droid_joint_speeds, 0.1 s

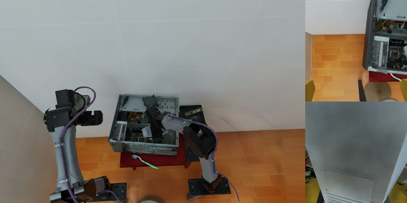R joints 39 116 76 -33 -3 115, 332 6 132, 20 21 -96, -94 -22 -25, 68. L joints 12 76 98 -83 7 11, 274 308 428, 48 -2 -88, -1 -100 2, 93. Camera -118 16 1108, 57 -1 -82, -5 -100 -2

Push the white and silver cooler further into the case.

[-0.01, 0.02, -0.07, 0.11, -0.02, -0.02, 0.47, 0.00, 0.00, 0.00, 0.00, 0.00, 0.00, 0.00]
